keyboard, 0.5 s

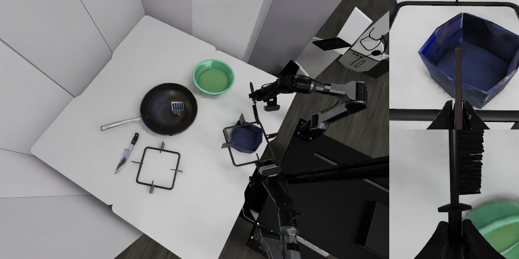R 307 887 448, -25 95 19, -95 -21 -21, 11. L 292 894 116, -19 61 77, 98 4 21, 4. Camera 1095, 0 95 30, 100 0 0

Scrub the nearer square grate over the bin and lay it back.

R> w1 x11 L> a1 r1 x4
